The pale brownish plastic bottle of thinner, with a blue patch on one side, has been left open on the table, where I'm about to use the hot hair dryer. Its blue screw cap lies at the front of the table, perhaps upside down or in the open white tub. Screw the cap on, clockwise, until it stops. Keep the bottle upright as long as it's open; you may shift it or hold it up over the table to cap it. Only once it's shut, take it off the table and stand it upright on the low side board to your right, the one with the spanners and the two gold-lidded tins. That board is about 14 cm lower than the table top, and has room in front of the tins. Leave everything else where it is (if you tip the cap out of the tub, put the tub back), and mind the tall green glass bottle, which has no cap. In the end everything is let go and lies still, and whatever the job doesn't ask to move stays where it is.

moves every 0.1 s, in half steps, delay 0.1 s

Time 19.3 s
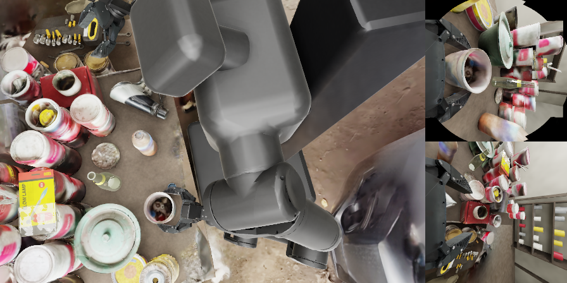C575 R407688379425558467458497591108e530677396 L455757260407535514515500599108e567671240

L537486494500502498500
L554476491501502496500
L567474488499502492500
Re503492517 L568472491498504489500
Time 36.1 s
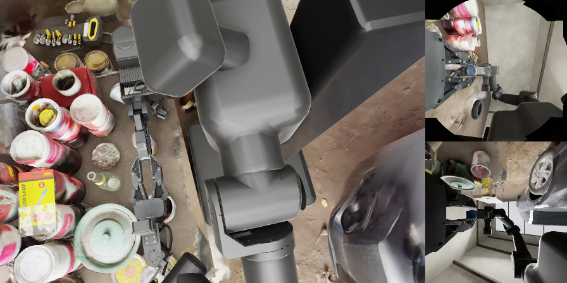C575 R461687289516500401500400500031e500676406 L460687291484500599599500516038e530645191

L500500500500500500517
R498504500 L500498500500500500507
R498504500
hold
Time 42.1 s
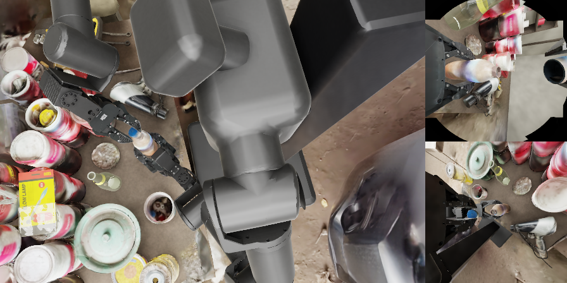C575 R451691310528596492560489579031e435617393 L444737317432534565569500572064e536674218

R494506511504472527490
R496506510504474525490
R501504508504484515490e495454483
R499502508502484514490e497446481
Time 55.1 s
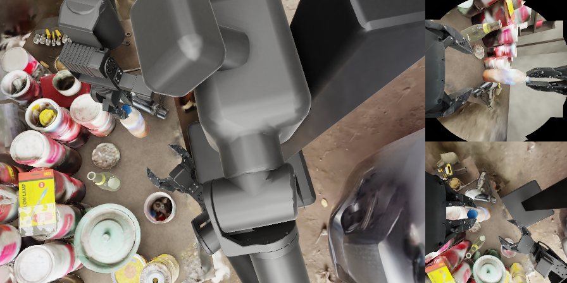C575 R444687328501600501473501404032e447618415 L459726302432534565569500572098e544658202

R481476568498504502490 L507496497
R481484568 L502498498
R483488570e566476557
R487490544
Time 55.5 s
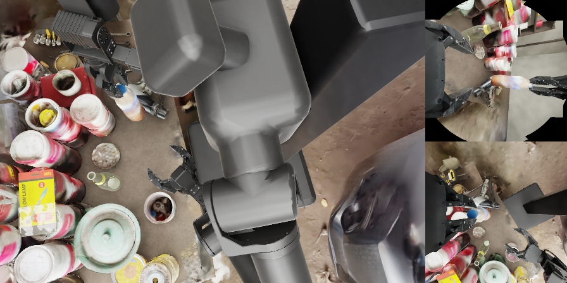C575 R440683343500600500471500404032e460614429 L460726301432534565569500572098e545657202

R484494548500504502490
R486496561500504500490
R482498574
R488498549
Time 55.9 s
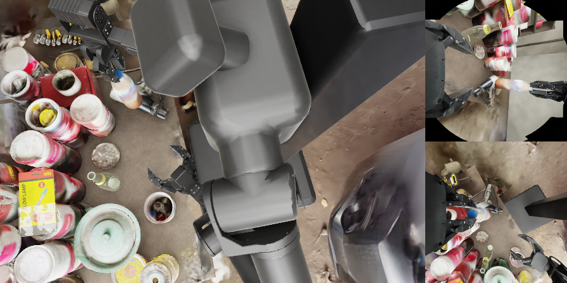C575 R438683354500600500470500405032e469612435 L460725301432534565569500572098e545657202

R488498547
R486498559500502500490
R480496574
R486496548
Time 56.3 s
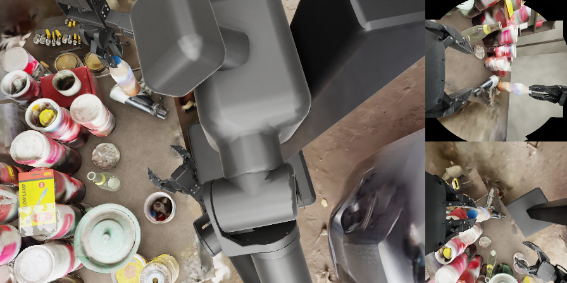C575 R435683366500600501468501405032e480611439 L460725301432534565569500572098e545657202

R486498546500504502490
R483498558498504502490
R478500573
R484498548
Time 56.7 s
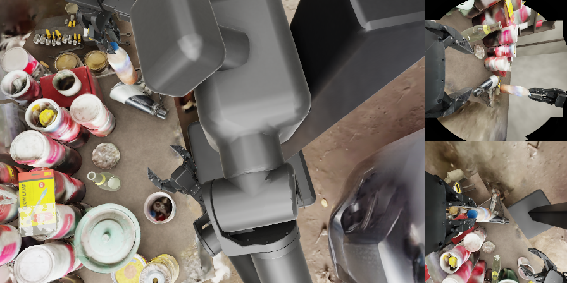C575 R432683378500600500467500406032e487610442 L460725301432534565569500572098e545657202

R484500546
R481500558500502500490
R474502573
R482502546
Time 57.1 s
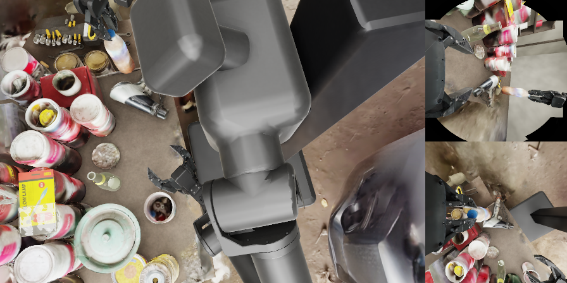C575 R428683388500600500466500406032e490610443 L460725301432534565569500572098e545657202

R484502546500504500490
R481502558
R476504571
R484502546e502488500
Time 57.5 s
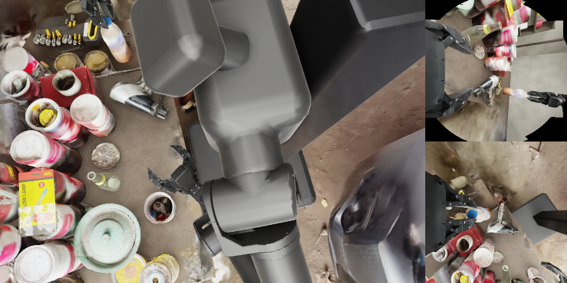C575 R424684400500600500465500406032e492609443 L460725301432534565569500572098e545657202

R484504546500504500490e500488500
R483508558
R478510571500504500490
R483504542
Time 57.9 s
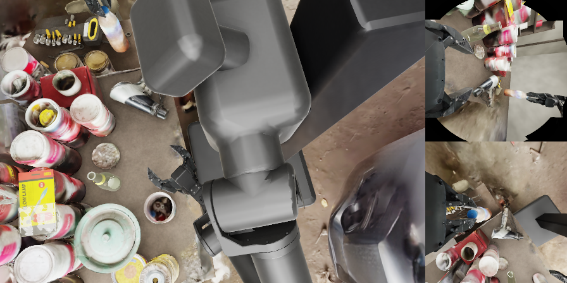C575 R421686412500600501463500407032e491609443 L460725301432534565569500572098e545657202

R485514540
R482528546498502500490
R483532556
R486542548
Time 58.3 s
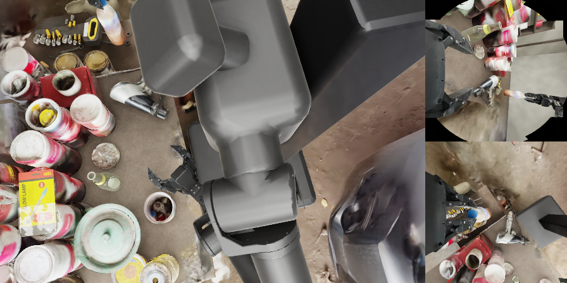C575 R417692422499600500461500408032e488610442 L460725301432534565569500572098e545657202

R487552542
R491558541500502498490
R496534524
R497538516
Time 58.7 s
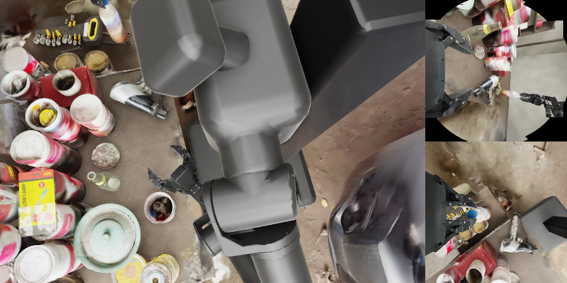C575 R415701429499600500460500408032e484612441 L460725301432534565569500572098e545657202

R493554517
R498568526500502498490
R500542514
R499544508
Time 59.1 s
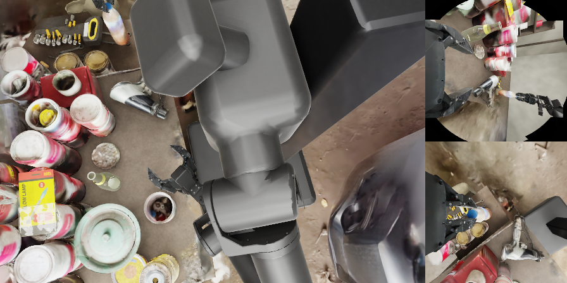C575 R415711433500600501460501408032e481613440 L460725301432534565569500572098e545657202

R495558505
R501572506
R504546503
R504546501
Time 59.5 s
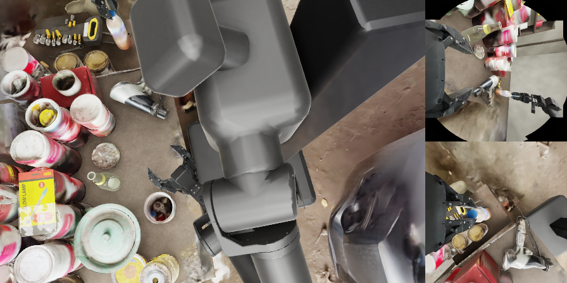C575 R414722434500600500460500408032e477616438 L460725301432534565569500572098e545657202

R500560500
R504570499
R504550499
R502540498
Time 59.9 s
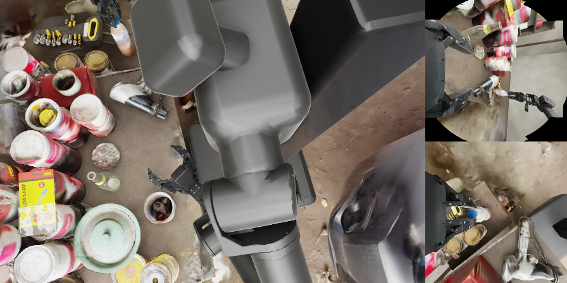C575 R414734434500600500460500408032e474620436 L460725301432534565569500572098e545657202

R500538500
R502536498e493526493
R502530500e495522493
R501524496
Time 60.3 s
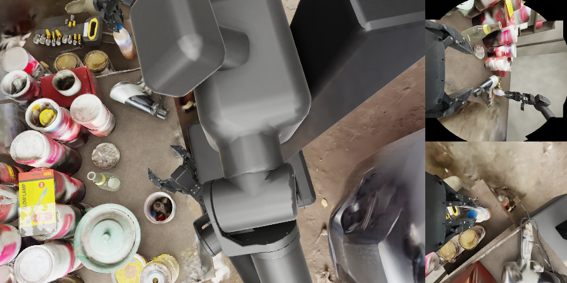C575 R414741434500600500460500408032e471624435 L460725301432534565569500572098e545657202

R500518498
R500512500
R500512500
R500512500
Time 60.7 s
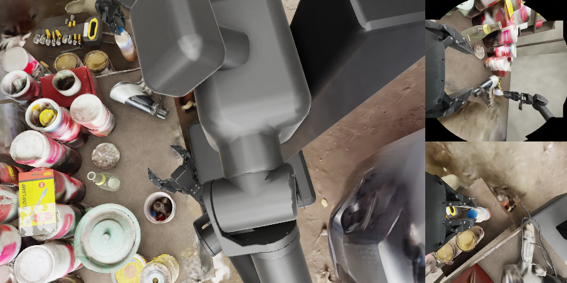C575 R414744434500600500460500408032e470626434 L460725301432534565569500572098e545657202

R500510498
R500510500
R498510500
R498506500
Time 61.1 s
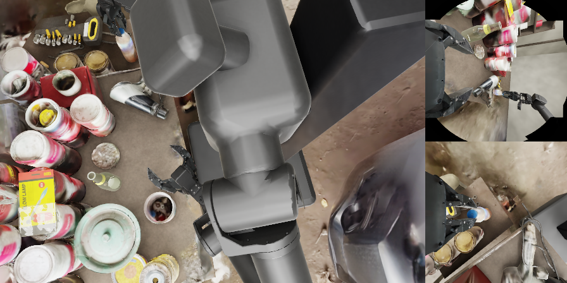C575 R414746434500600500460500408032e470626433 L460725301432534565569500572098e545657202

hold
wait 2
R498502498
R498506498
R500508498
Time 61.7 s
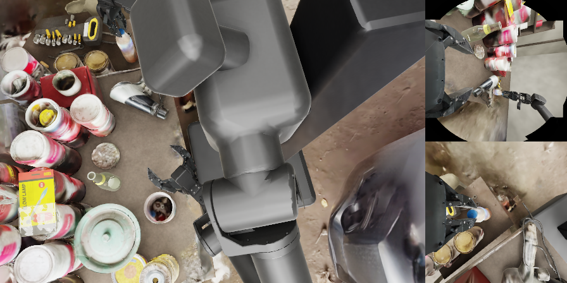C575 R413747433500600500460500408032e469627433 L460725301432534565569500572098e545657202

R502510500
R502510502
R500508502
R500508500
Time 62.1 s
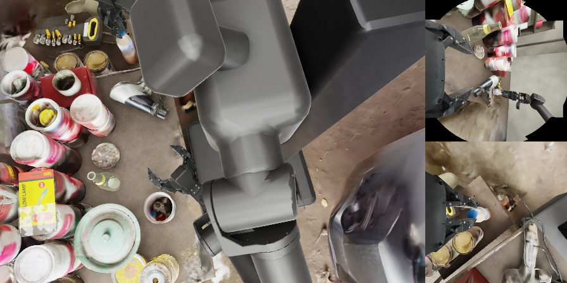C575 R414748434500600500460500408032e469628432 L460725301432534565569500572098e545657202

R500510500
R502510500
R500500500
hold
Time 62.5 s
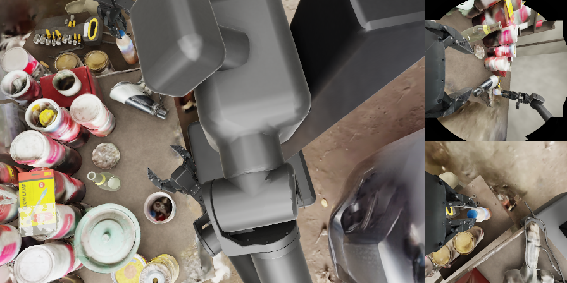C575 R413749434499600500459500409032e468628432 L460725301432534565569500572098e545657202

R500498500
hold
hold
R500500500500500500527
R502500500500500500527
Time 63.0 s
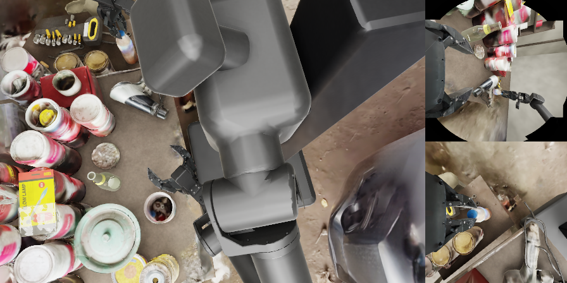C575 R413749434500600500460500409033e468628432 L460725301432534565569500572098e545657202

R502500500500500500524
R500500500500500500511
hold
hold
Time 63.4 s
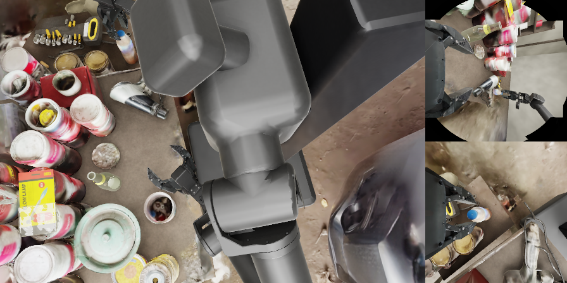C575 R413749434500600500460500409057e469628432 L460725301432534565569500572098e545657202

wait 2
R500480500
R500460500
R498428500
R496408497
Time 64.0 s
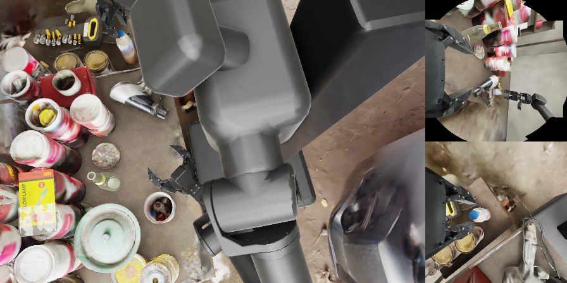C575 R414741434501600501460501409057e471625434 L460725301432534565569500572098e545657202

R494420499
R494440497
R498470498
R496488497
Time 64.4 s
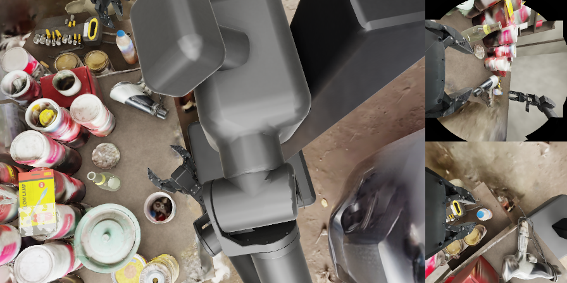C575 R413729434500600500459500409057e475619437 L460725301432534565569500572098e545657202

hold
hold
hold
hold
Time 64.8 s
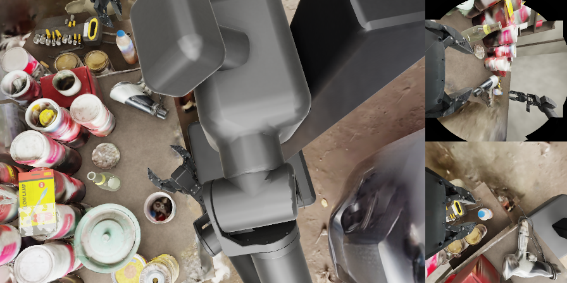C575 R413729434500600500460500409057e475619437 L460725301432534565569500572098e545657202

hold
hold
hold
hold
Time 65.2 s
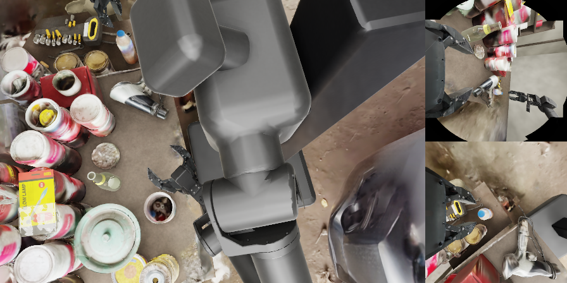C575 R413729434500600500460500409057e475619437 L460725301432534565569500572098e545657202

hold
hold
hold
hold
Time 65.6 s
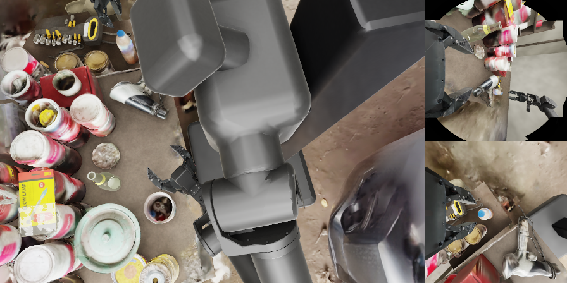C575 R413729434500600500460500409057e475619437 L460725301432534565569500572098e545657202

done
